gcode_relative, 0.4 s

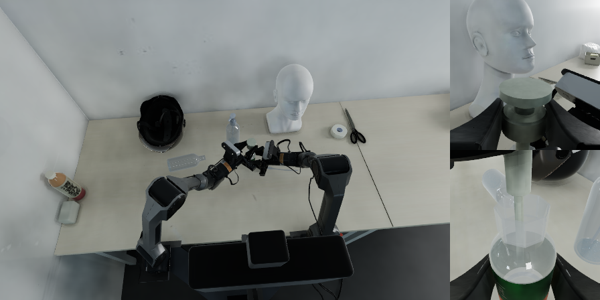R 362 -94 110, 32 88 -34, 94 -34 -2, 45. L 362 -92 210, 63 -78 1, -78 -63 1, 34. Camera -161 33 1050, 52 -2 -85, -7 -100 -2

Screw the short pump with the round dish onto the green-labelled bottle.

T1 G91 G1 X0.0 Y0.0 Z0.0 A0.0 B0.0 C0.0 S39.0
T2 G91 G1 X0.0 Y0.6 Z-9.8 A0.0 B0.0 C0.0 S28.4
